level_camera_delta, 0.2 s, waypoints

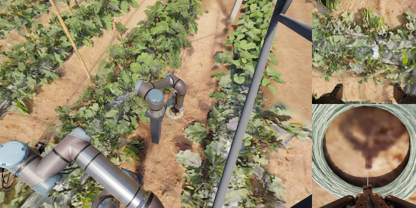R 271 1819 1042, 5 92 -38, 99 0 12, 1. L -556 727 170, -43 89 15, -30 1 -95, 88. Camera 1941, 0 83 55, 100 0 0

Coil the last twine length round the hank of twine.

R497509499493500499499
